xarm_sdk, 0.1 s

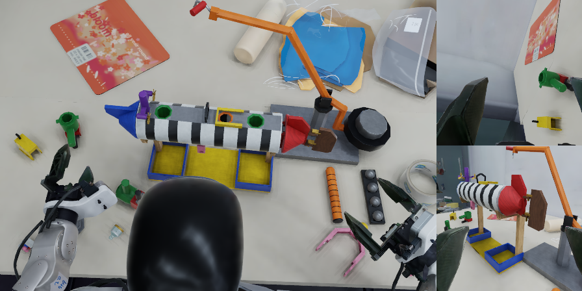R 207 -258 191, 68 70 21, 71 -70 0, 81. L 295 239 139, 100 -1 -8, -8 -28 -96, 71. Camera -101 -28 893, 50 1 -87, 3 -100 0
right.set_servo_cartesian([207.5, -258.1, 190.7, 0.1, -78.0, -134.5])
right.set_gripper_position(841)
left.set_servo_cartesian([295.1, 238.7, 138.7, -94.7, -16.2, -89.1])
left.set_gripper_position(743)

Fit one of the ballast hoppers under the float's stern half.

right.set_servo_cartesian([207.5, -258.1, 190.8, 0.5, -77.9, -134.8])
right.set_gripper_position(850)
left.set_servo_cartesian([287.1, 237.5, 125.8, -102.6, -25.5, -85.4])
left.set_gripper_position(752)
